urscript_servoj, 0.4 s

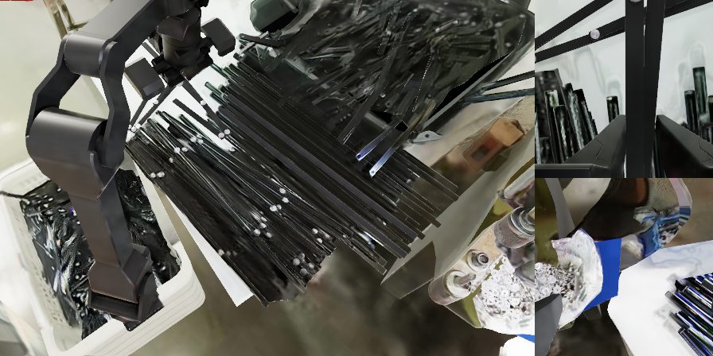R joints 1 70 74 -44 -1 0, 354 -226 276, 75 1 -66, 1 -100 -1, 86. L joints 38 108 91 -66 -12 -53, 280 492 115, -4 24 -97, 100 3 -3, 14. Camera 98 11 713, 27 34 -90, 79 -61 0
servoj([0.0126, 1.2280, 1.2884, -0.7758, -0.0088, 0.0073]) # right
rq_move(0) # right
servoj([0.6611, 1.8799, 1.5904, -1.1568, -0.2131, -0.9308]) # left
rq_move(213) # left

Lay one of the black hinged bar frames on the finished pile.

servoj([0.4421, 1.6363, 1.3107, -1.2242, -0.2889, -1.3523]) # left
rq_move(255) # left
